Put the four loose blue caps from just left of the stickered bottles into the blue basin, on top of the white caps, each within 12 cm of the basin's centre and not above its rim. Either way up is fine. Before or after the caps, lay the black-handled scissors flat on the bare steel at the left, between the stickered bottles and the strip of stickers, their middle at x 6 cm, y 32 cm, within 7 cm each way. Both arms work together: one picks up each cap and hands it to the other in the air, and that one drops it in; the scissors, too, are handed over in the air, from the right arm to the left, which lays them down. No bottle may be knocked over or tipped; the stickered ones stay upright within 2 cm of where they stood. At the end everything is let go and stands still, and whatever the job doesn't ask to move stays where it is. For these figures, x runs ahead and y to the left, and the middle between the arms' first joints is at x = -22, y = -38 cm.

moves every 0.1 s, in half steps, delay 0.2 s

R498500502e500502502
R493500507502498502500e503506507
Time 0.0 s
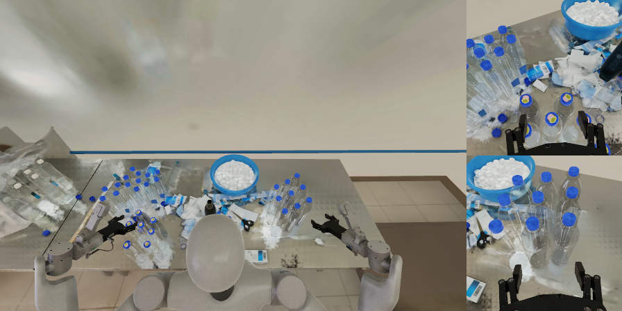C547 R599703350470558576593500537071e600711238 L386703346532557575592499461071e383706232

R483502515505494505500e504514511
R473500521507490507500e506520520
R464498527509486508500e509526526
R454494535512484511500e512532533
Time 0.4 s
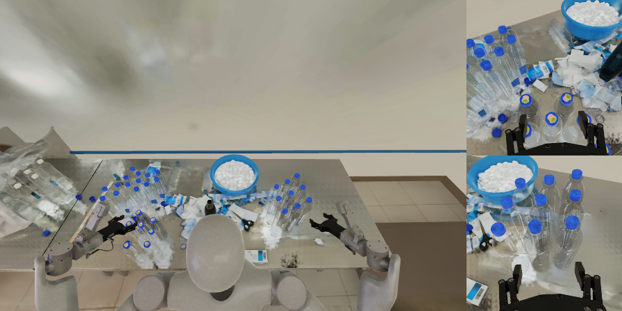C547 R597703352467556576592501539071e600713239 L386703346532557575592499461071e383706232

R445492540514482511500e512536539
R436486542516478511500e513538548
R426480544518476512500e515536554
R417472544518474512500e516534561
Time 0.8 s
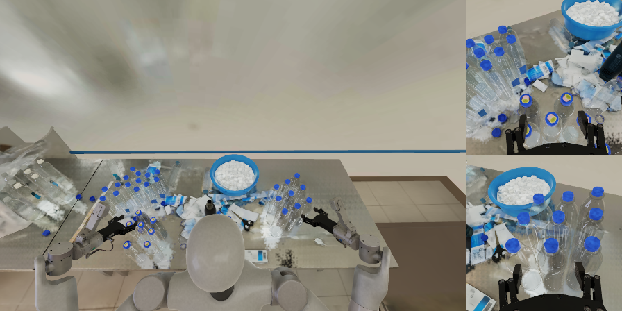C547 R587703359454547576587505550071e603719246 L386703346532557575592499461071e383706232

R410466541518472512500e516530569
R402460537518472510500e516526573
R397456534519470508500e517520577
R392450527521468506500e516512581
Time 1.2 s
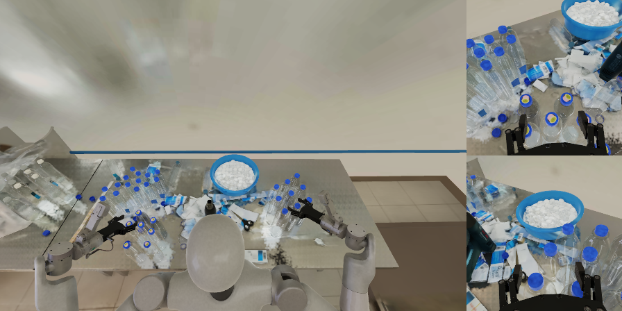C547 R570699367437533570576506565071e606725258 L386703346532557575592499461071e383706232

R392446518520468504500e516504581
R390446510518470502500e516494581
R391446504518472500500e514486579
R395450497519472498500e513480574
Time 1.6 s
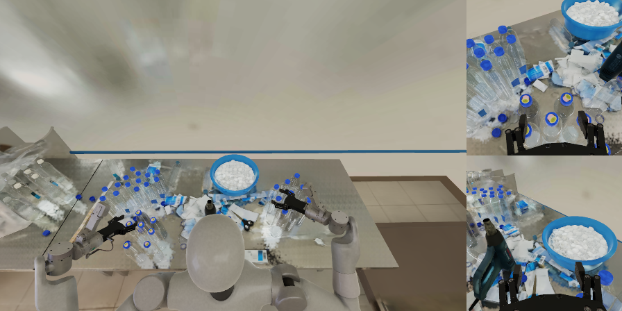C547 R546689373420521556557500582071e609726276 L386703346532557575592499461071e383706232

R402454492517474497500e514472570
R407460487513476495500e513464564
R413466484512480492500e513458558
R424470482512484492500e512454550
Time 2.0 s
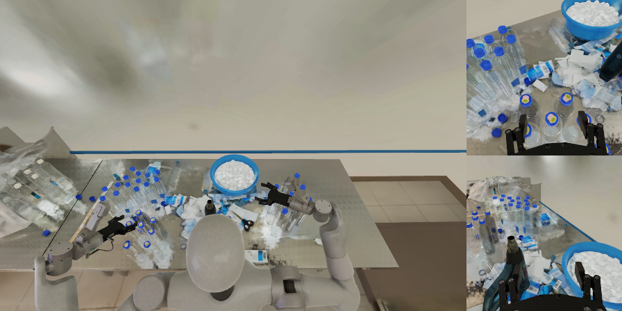C547 R525681372411517542541492591071e612722289 L386703346532557575592499461071e383706232

R434476482512486492500e510452539
R442482486510488490500e510450533
R451488488508492489500e509448526
R461488492508496491500e509450516
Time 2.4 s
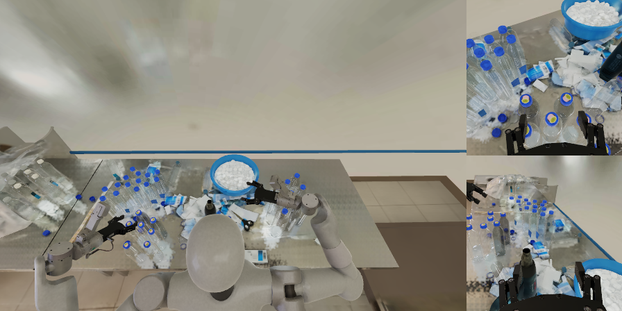C547 R511678369408520533531485594071e614713298 L386703346532557575592499461071e383706232

R471492494506498493500e508454510
R478494497506500493500e507456506
R484494501505502495500e506460501
R489494502503504495500e507464497
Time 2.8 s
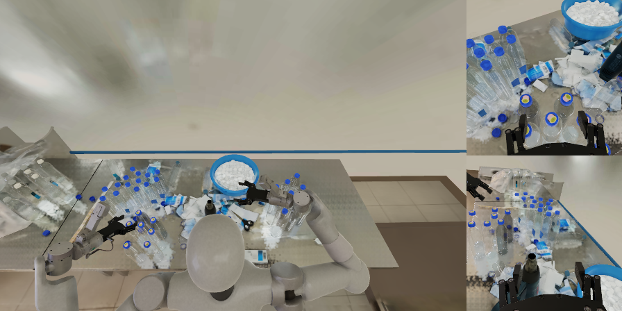C547 R504677368408523532528481594071e615704301 L386703346532557575592499461071e383706232

R495496505503504496500e505468495
R499494506503506496500e506472491
R501496506502506498500e504478491
R501494504e504482493
